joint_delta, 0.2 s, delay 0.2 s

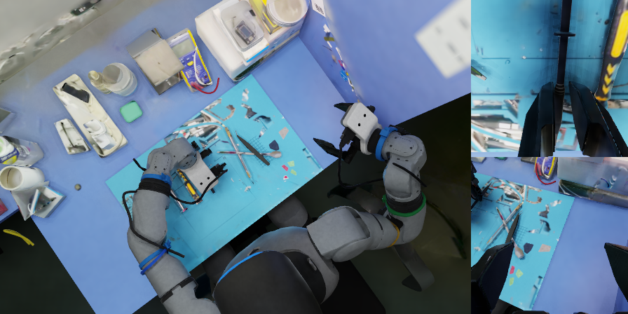R joints 23 -37 -68 -47 23 73 77, 158 -278 192, 73 32 -60, 36 -93 -5, 82. L joints -86 18 -98 45 6 -43 -65, 269 9 27, -14 0 -99, -3 100 1, 13. Camera 168 -44 984, 6 -4 -100, -59 -81 0

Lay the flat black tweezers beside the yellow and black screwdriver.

L514486495535513485517487
